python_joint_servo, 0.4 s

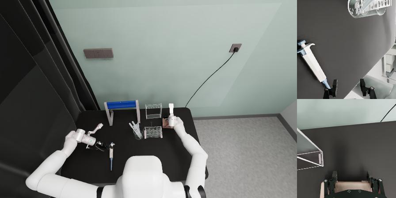R joints 60 27 -64 -55 87 36 -36, 686 -237 58, 65 -4 -76, -7 -100 0, 65. L joints -110 74 130 -88 -99 62 -40, 358 289 142, -4 -69 -72, -17 -70 69, 51. Camera -87 -31 1228, 66 0 -75, -2 -100 -1
right.servo_j([1.055, 0.468, -1.115, -0.968, 1.526, 0.633, -0.624])
right.gripper.move(0.065)
left.servo_j([-1.921, 1.287, 2.270, -1.544, -1.724, 1.086, -0.699])
left.gripper.move(0.051)

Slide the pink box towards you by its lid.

right.servo_j([0.872, 0.696, -1.004, -1.399, 1.624, 0.718, -0.777])
right.gripper.move(0.066)
left.servo_j([-1.881, 1.218, 2.209, -1.789, -1.648, 0.817, -0.610])
left.gripper.move(0.052)
